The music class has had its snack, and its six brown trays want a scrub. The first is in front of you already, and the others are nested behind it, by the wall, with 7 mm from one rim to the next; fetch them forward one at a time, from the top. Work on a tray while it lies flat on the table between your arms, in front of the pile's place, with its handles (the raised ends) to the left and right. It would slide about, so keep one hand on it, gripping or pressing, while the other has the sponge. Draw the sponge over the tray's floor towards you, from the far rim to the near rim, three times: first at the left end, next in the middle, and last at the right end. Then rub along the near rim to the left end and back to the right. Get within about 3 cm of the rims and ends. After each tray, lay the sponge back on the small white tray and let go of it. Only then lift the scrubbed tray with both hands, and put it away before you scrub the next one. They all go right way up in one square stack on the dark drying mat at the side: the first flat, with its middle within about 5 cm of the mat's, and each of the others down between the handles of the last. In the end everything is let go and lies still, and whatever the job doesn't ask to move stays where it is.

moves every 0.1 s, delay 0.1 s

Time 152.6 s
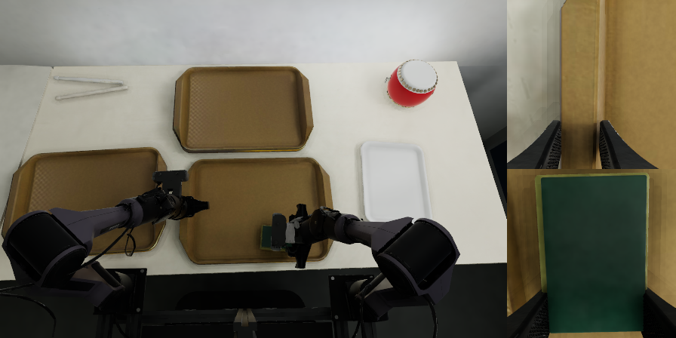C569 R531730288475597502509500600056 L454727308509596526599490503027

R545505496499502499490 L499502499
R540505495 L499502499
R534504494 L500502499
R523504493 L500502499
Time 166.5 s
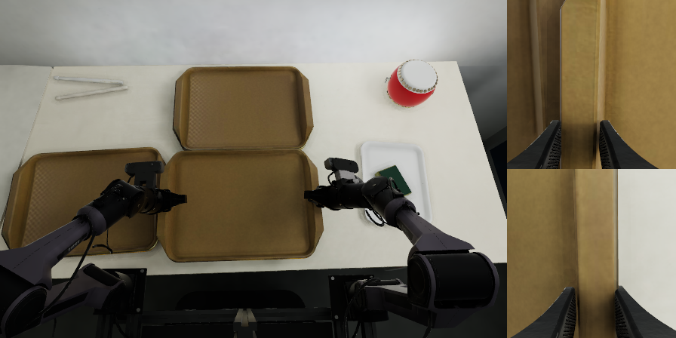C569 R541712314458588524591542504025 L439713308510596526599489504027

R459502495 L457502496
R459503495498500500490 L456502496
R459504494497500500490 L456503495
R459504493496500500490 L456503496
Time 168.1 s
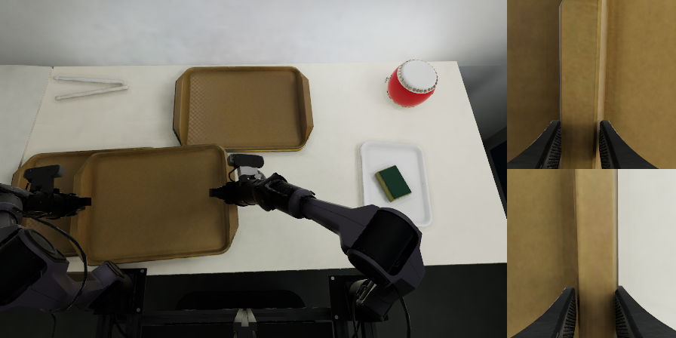C569 R483711316458587526591541511025 L382714305512596525599485509027

R461504491493504498490 L454500504502503503490
R461503492494504498490 L454500505502503503490
R461502492494504498490 L454500506501503503490
R461502493494504498490 L454500507501503503490
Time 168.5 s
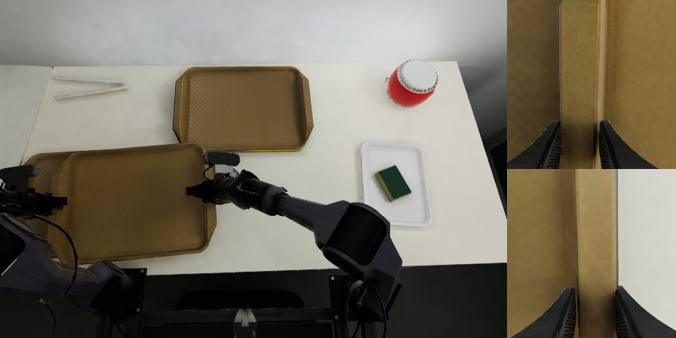C569 R469711317458587526591541511025 L367714306512596526598485509027

R461502493494504498490 L454500507501503503490
R461503493494504498490 L454500507501503503490
R461502494494504498490 L454499508501503503490
R462502495494504498490 L454499508501503503490
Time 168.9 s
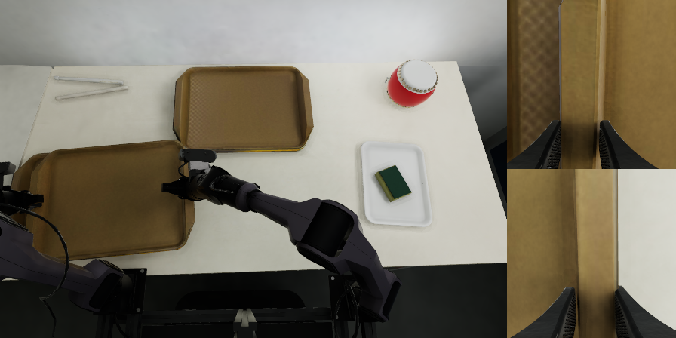C569 R454711320458587525591541511025 L353714308512596526598485509027

R462501495494504498490 L455500509501503503490
R477502493494504498490 L469500507501503502490
R480504493495504498490 L473503507500503502490
R481505493495504498490 L473504507500503503490
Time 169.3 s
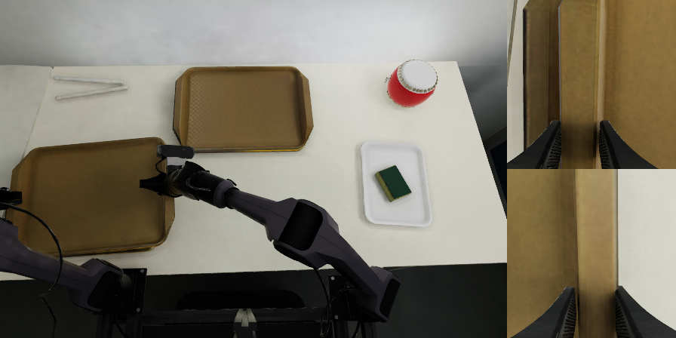C569 R443711321458587524591541511025 L342714309512596526598485509027

R479505494495504498490 L472505507501503503490
R488504493495504498490 L481503505501502503490
R496508491495504498490 L489507505500503503490
R500512491495504498490 L493511505500503503490
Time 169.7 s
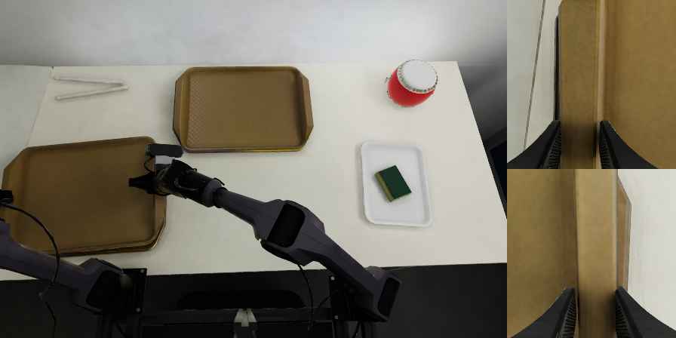C569 R437713322458587524591541512025 L336716310513596526598484510027

R501514491495504498490 L494513506501503503490
R501514492496504498490 L494512506501503503490
R501514492496504498490 L494511506501503504490
R502513493496504498490 L495510506501503504490
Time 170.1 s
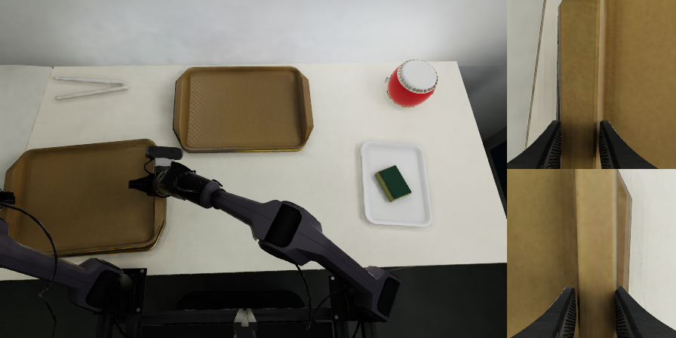C569 R437716322458588524591540511025 L335719310513596526598484509027

R502513493496504499490 L495511506501503504490
R502513493496504498490 L496511506501503503490
R503511493496504498490 L496508506501503503490
R503507493496504498490 L497506506501503503490
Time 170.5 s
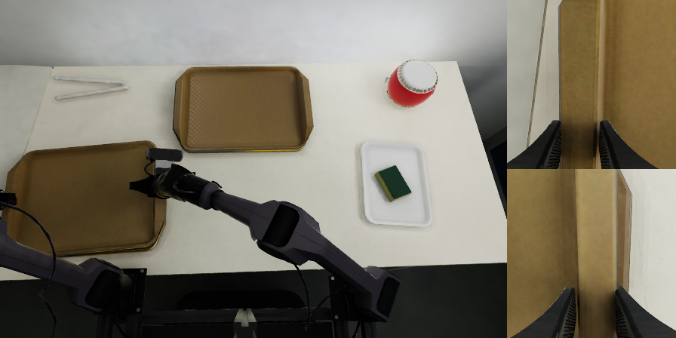C569 R436719322458588524591540511025 L334722310513596525598484509027

R503505492496503498490 L497503506502502503490
R503505492496503498490 L497503506502502503490
R503505492496503498490 L497503506502503503490
R503505492496504498490 L497503506501502503490
R503504493497503498490 L498502506501502503490
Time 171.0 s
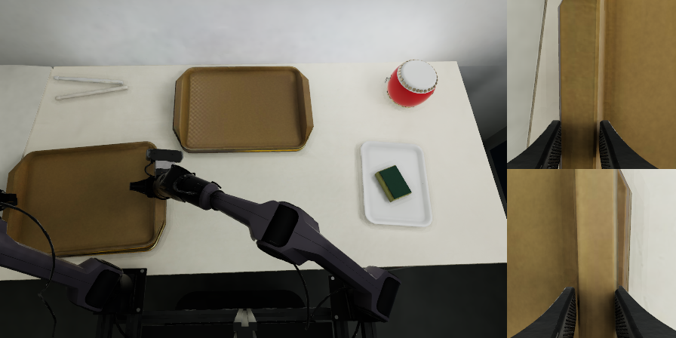C569 R436719321458588524591540510025 L334722310513596526598484508027

R504503495497503499490 L498501504501502503490
R504503497497503499490 L498501503
R503502498498502499490 L498500503
R502501498 L498499503
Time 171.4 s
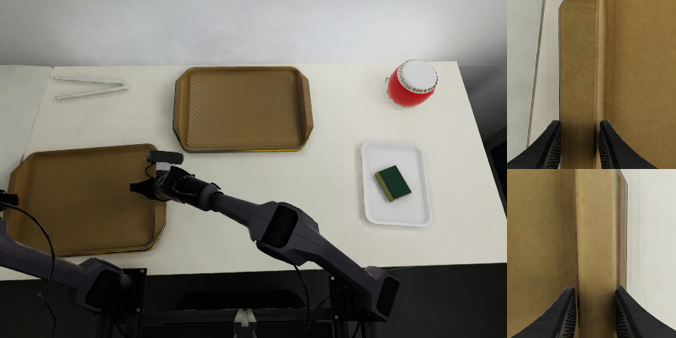C569 R437720320459589523591540507025 L335723310513596526599485507027

L498499502
L498499501
L498499500
L498499500
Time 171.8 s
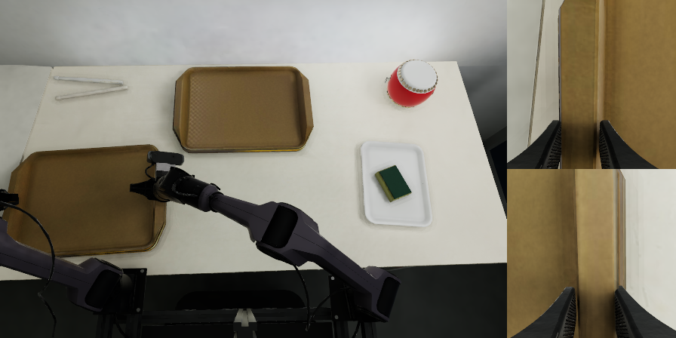C569 R437720320460589522591540506025 L335723311512596527599486506027

L498499500
L498499500
L498499500
L498499500
L498499500
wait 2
R501500500500500500522 L499499500500499500520
R501500500500499500522 L499499500500499500520
R500500500500499500517 L499499500500499500516
R499502500 L504500498
R500504500 L505501498499500497500
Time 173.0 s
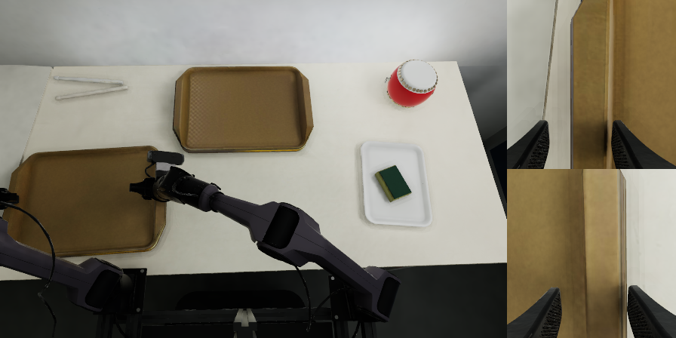C569 R437719320459589522591540506046 L332722312508596528599489507046

R500504501 L505501498499500497500
R500504501 L505501498499500497500
R504490501 L505487499
R508476502 L504473499
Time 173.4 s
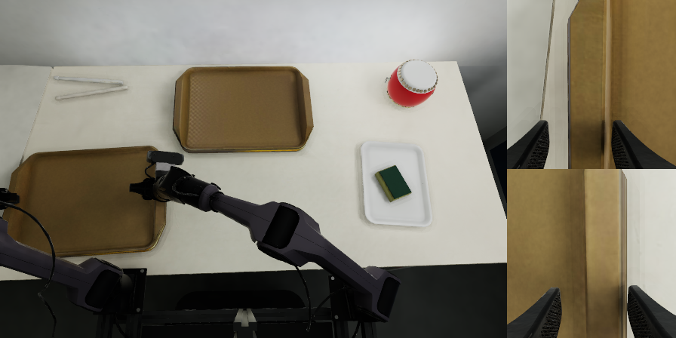C569 R437719320459589522591540507046 L333722311510596527599488506046

R518473508501501498500 L512470507
R525473514502501497500 L521475513500500501500
R532483520502501496500 L530486520
R536492524502500494500 L536495522501500501500
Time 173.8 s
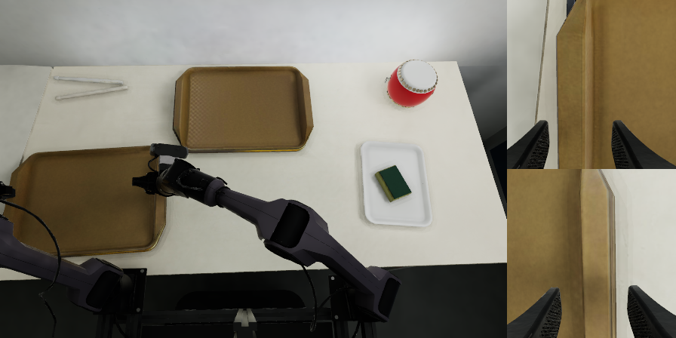C569 R443710323461589523592538506046 L338712315510596527599489505046

R537496525502500494500 L536500522
R537496525502500494500 L534500523501499503500
R536495524502500494500 L533499524502498503500
R536495523502500494500 L533499525502498503500
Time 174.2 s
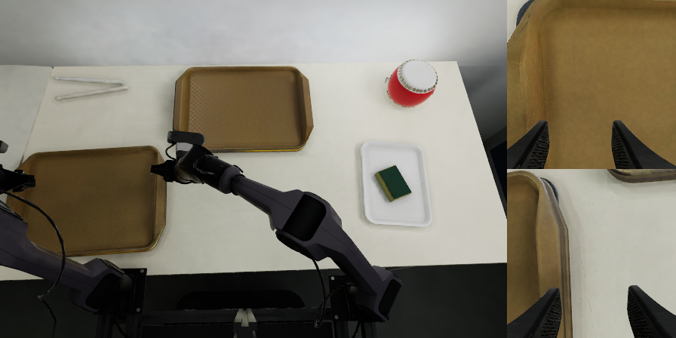C569 R455709331467591524594532506046 L351711322509596527599490504046

R536495523502500494500 L533499524502498503500
R537495524503500494500 L533499524501498503500
R537495524503500494500 L532499523501499503500
R537494524503500494500 L532498523501499503500
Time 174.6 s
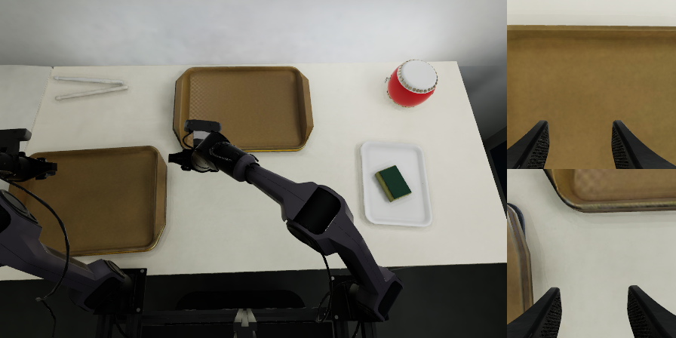C569 R467708338473593526596527505046 L363710330506596528600492504046

R537494524503500494500 L532499523502499503500
R537494525503500494500 L532499523502498503500
R537495525503500494500 L532499523501498503500
R538495524503500493500 L532498523501498503500
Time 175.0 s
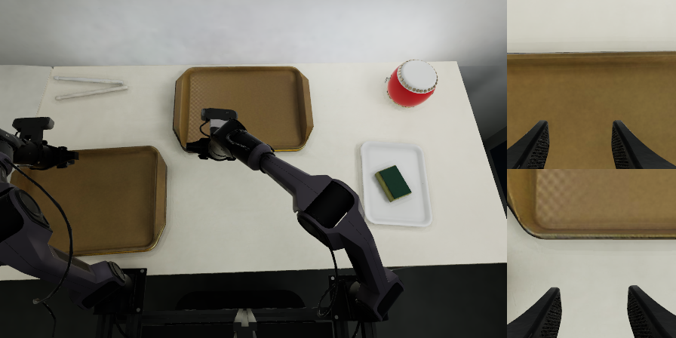C569 R479707346478594528597522505046 L375709338504596529600495503046

R538495524503500493500 L532498523502499504500
R538494524503500493500 L532498523502499504500
R538494524502500493500 L532498523502499504500
R538494524502500493500 L532497523502499503500
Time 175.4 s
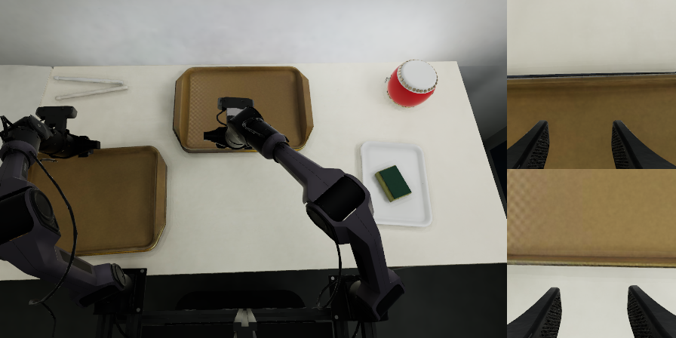C569 R491706354484594529599515505046 L387708345501596529600498503046

R537494524502500494500 L531496525503499503500
R536492525503499494500 L530494528503499503500
R536490526504499494500 L530495529503499504500
R536490526504500494500 L531497528503499503500
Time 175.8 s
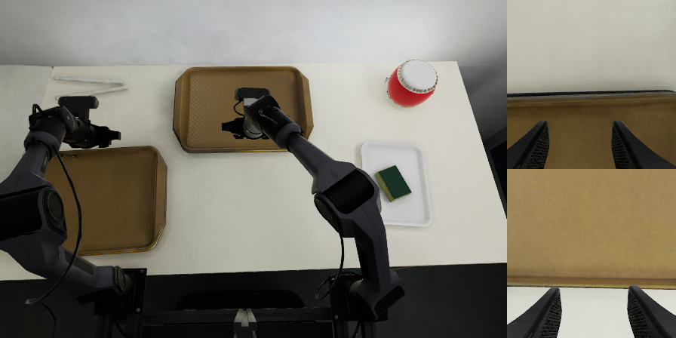C569 R503705361490595530599509505046 L399705352498595531600501503046

R536490526504500494500 L532499526502499503500
R536491527504500494500 L532499526502499503500
R536492526503500494500 L532499525501499503500
R536494526503500494500 L532499524
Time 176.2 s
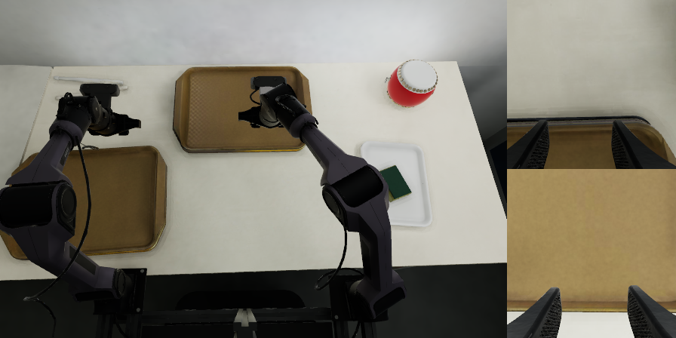C569 R514702369495594533600504504046 L410704361495594534600505502046

R536497525502500493500 L533499523500499502500
R536498525502500493500 L533499523500499502500
R537497525502500493500 L533499523500499503500
R537497525502500493500 L533499523501500503500
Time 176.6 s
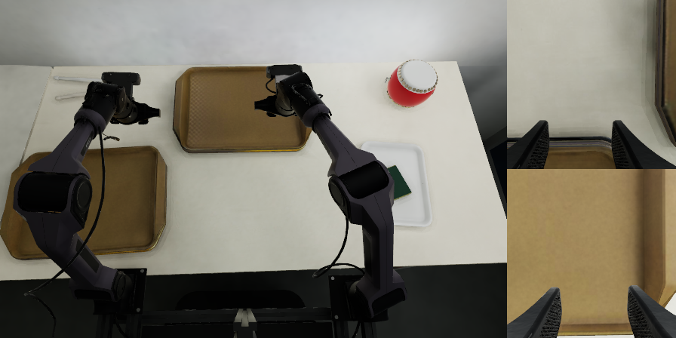C569 R526700376500594535600498504046 L422702368492594535600507503046

R537497525502500493500 L533499523
R537497525502500493500 L533499524500500503500
R535497524501501493500 L530499522
R531497520501501494500 L526500518500499503500
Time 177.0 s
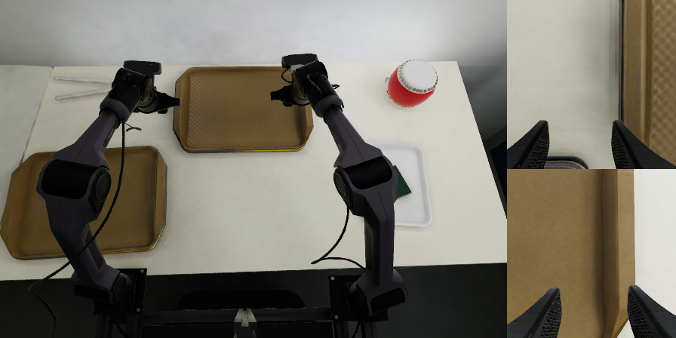C569 R538699384506593537600492504046 L434701376490593536599510502046

R526498516501500495500 L521501515
R517500510501500496500 L512502509
R509501506500500497500 L510503508
R504501503 L509502508
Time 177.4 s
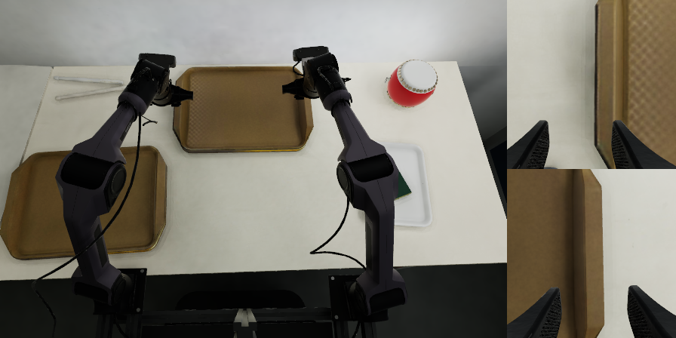C569 R544698388509592537599489503046 L439700380489593536599511502046

R502501502 L510502508500500501500
R502501501 L509502506
R502501501 L507503506
R502501501 L507503506500500502500
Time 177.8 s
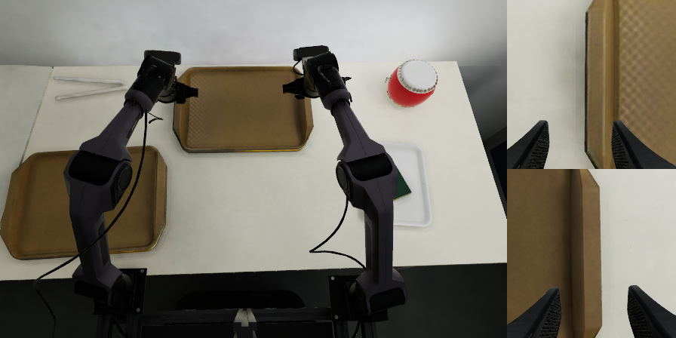C569 R544698388510593537599489503046 L443700382488593536599512502046

L507503506
L507502505
L504503504
L502503502
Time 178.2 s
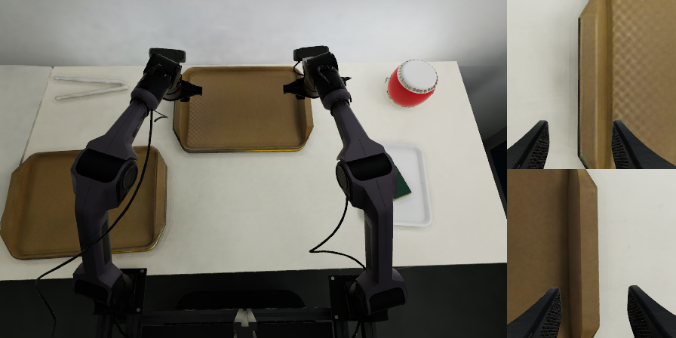C569 R544699388510592537599488503046 L445700383487592536599513502046

L500504501
L500503501
L500503501
L500503501
L500503501
